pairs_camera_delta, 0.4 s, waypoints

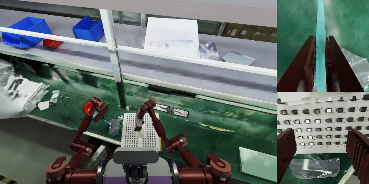R -21 283 1171, -21 58 78, -7 79 -61, 45. L -323 248 1271, 4 63 77, 57 -65 50, 7. Camera 1217, -2 -62 -79

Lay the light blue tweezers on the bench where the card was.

R: position x=-1 y=+3 z=+1 rotation rx=-0.1 ry=+0.1 rz=-0.1 grip=-1 | L: position x=+145 y=+35 z=-42 rotation rx=-1.5 ry=-9.2 rz=-16.7 grip=-7
